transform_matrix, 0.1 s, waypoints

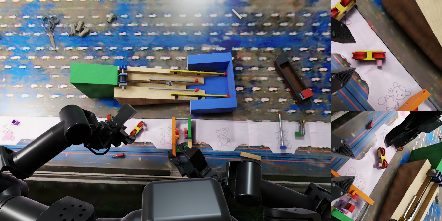R 233 28 123, 49 59 -64, 69 -72 -14, 33. L 309 224 78, 17 -15 -97, -66 -75 0, 45. Camera 153 -7 1102, 24 7 -97, 1 -100 -7
right matrix: 0.541 0.685 0.488 0.233 0.371 -0.715 0.592 0.028 0.755 -0.139 -0.641 0.123; gripper: 0.033
left matrix: 0.728 -0.664 0.170 0.309 -0.647 -0.747 -0.150 0.224 0.227 0.000 -0.974 0.078; gripper: 0.045

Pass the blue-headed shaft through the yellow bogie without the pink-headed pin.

right matrix: 0.660 0.606 0.444 0.217 0.362 -0.774 0.519 -0.038 0.658 -0.182 -0.731 0.145; gripper: 0.038
left matrix: 0.730 -0.665 0.160 0.309 -0.648 -0.747 -0.150 0.224 0.219 0.006 -0.976 0.079
